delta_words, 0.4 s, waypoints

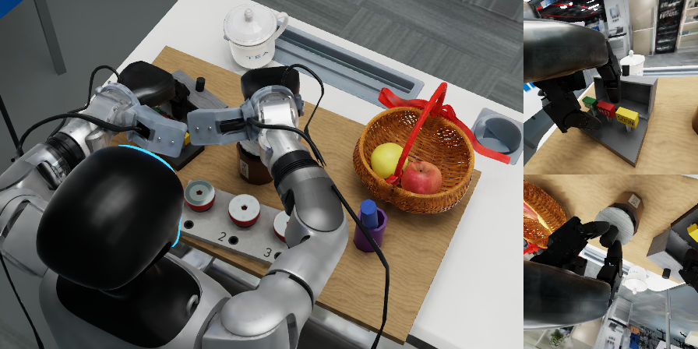R -2 1046 794, 12 99 3, -35 1 94, 19, tips 13 74 133, 9 98 126, -39 46 65. L -159 1110 852, 11 99 5, -68 11 -73, 36, tips -1 -61 124, 3 -109 126, -41 -44 58. Camera 1216, 0 83 56, 100 0 0

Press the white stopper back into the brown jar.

R left 1 down 7 away 3 tipaway 0 close 17 L right 0 close 4t500501500i500499500
